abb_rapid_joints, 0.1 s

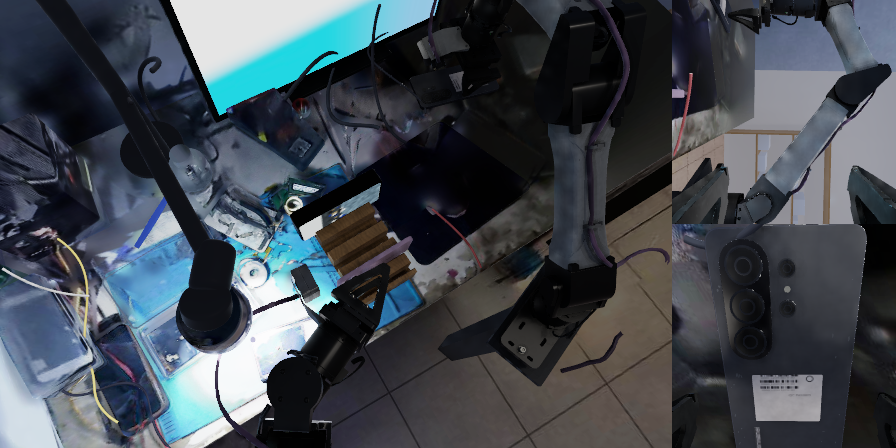R joints -38 142 125 -74 -5 -94, 386 -587 43, 4 9 -100, 84 -55 -1, 89. L joints -51 112 45 65 34 -90, 229 -127 179, 8 -100 -2, 2 -2 100, 61. Camera 184 12 762, 23 -26 -94, -75 -66 0
T_ROB_R: MoveAbsJ [-37.7,142.2,124.7,-73.8,-5.5,-94.4], vmax, fine, tool0;
T_ROB_R: g_MoveTo 89.3;
T_ROB_L: MoveAbsJ [-51.1,111.5,45.4,64.7,34.2,-90.1], vmax, fine, tool0;
T_ROB_L: g_MoveTo 60.6;

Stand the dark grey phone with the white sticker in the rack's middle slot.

T_ROB_R: MoveAbsJ [-37.8,142.7,125.4,-74.3,-4.9,-94.8], vmax, fine, tool0;
T_ROB_R: g_MoveTo 89.6;
T_ROB_L: g_MoveTo 60.4;
